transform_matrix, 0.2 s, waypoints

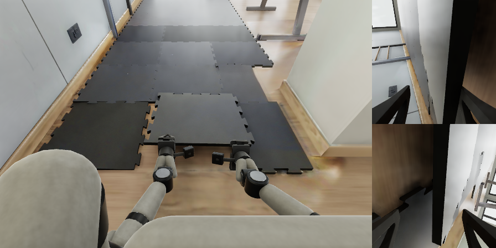R 536 -146 108, 84 1 -54, 54 1 84, 74. L 579 141 117, 94 2 -34, -34 1 -94, 54. Base. Camera 64 60 750, 70 0 -71, 0 -100 0
right matrix: -0.017 0.544 0.839 0.536 1.000 0.010 0.014 -0.146 -0.001 0.839 -0.544 0.108; gripper: 0.074
left matrix: 0.020 -0.335 0.942 0.579 -1.000 0.006 0.023 0.141 -0.013 -0.942 -0.335 0.117; gripper: 0.054
base: 0.000 0.000 0.000

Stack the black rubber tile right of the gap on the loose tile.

right matrix: 0.010 0.549 0.836 0.541 1.000 -0.002 -0.011 -0.145 -0.005 0.836 -0.549 0.103
left matrix: 0.008 -0.321 0.947 0.585 -1.000 0.005 0.010 0.135 -0.008 -0.947 -0.321 0.126; gripper: 0.052
